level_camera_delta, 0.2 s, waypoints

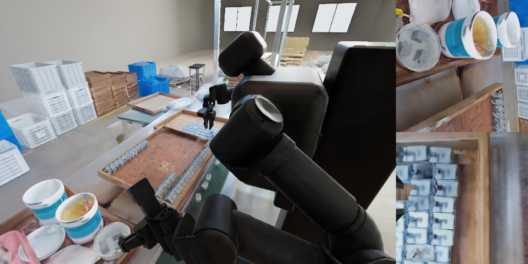R 73 607 1125, 1 100 0, -88 1 48, 22. L -171 497 332, -62 60 50, 62 -1 78, 107. Camera 698, 0 50 87, 100 0 0

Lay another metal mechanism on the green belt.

R446498514500498500501
